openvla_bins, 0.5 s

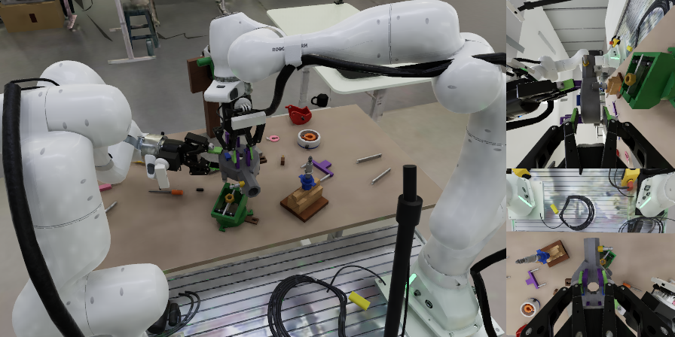R -28 -31 961, 9 89 45, -94 22 -25, 39. L -94 -28 1033, 98 14 -16, -1 75 66, 55. Camera 834, 0 -75 -66

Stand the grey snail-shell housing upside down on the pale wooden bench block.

128 128 128 128 128 128 1 131 128 128 127 128 128 44
